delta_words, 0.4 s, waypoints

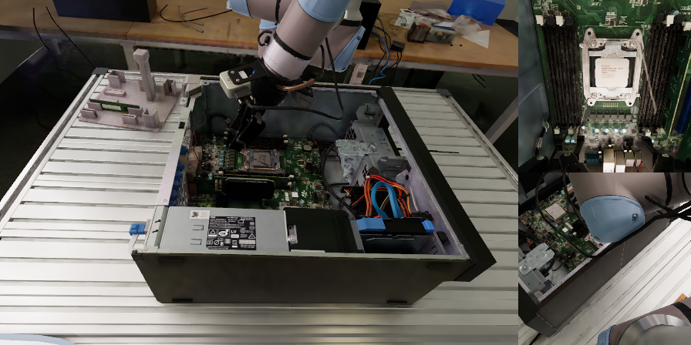R -17 410 486, -43 90 -2, 2 -1 -100, 63. Camera 504, 6 73 68, 100 -8 0

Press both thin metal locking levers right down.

R right 59 down 15 away 2 tipaway 0
